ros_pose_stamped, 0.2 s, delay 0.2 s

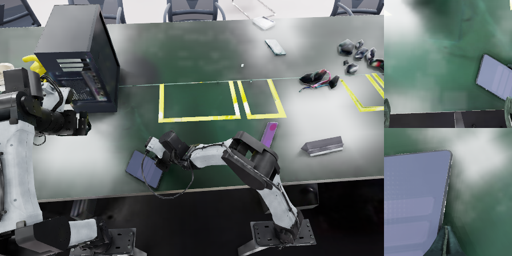R 307 152 14, 30 69 -66, 92 -40 0, 0. L 274 357 306, 46 1 -89, 0 -100 -1, 98. Camera -109 17 837, 56 -3 -83, -5 -100 0
right_pose: {position: {x: 0.3073, y: 0.1522, z: 0.0143}, orientation: {x: -0.761, y: -0.500, z: -0.346, w: 0.226}}
right_gripper: {position: 0.0000}
left_pose: {position: {x: 0.2742, y: 0.3568, z: 0.3059}, orientation: {x: -0.972, y: 0.003, z: -0.235, w: 0.005}}
left_gripper: {position: 0.0981}

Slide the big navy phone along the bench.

right_pose: {position: {x: 0.2664, y: 0.1758, z: 0.0148}, orientation: {x: -0.780, y: -0.468, z: -0.356, w: 0.214}}
left_pose: {position: {x: 0.2743, y: 0.3568, z: 0.3061}, orientation: {x: -0.972, y: 0.003, z: -0.236, w: 0.005}}
left_gripper: {position: 0.0982}
